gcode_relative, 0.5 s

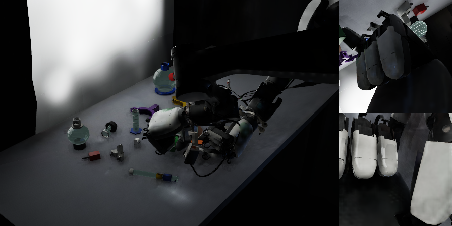R 351 100 24, 59 28 -76, 48 -88 5, 17, tips 44 95 67, 45 51 72, 27 74 5, 40 74 -9, 51 73 -27. L 407 162 26, 42 -61 -67, 82 58 -1, 20, tips 36 -95 68, 35 -49 70, 12 -75 5, 24 -76 -10, 38 -77 -26. Camera -248 942 737, 56 -66 -51, -76 -65 0

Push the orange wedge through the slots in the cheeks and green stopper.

T1 G91 G1 X-0.7 Y5.1 Z-0.4 A-0.2 B0.4 C-3.2 S0.0
T2 G91 G1 X1.0 Y0.6 Z0.3 A0.0 B0.0 C0.0 S0.0
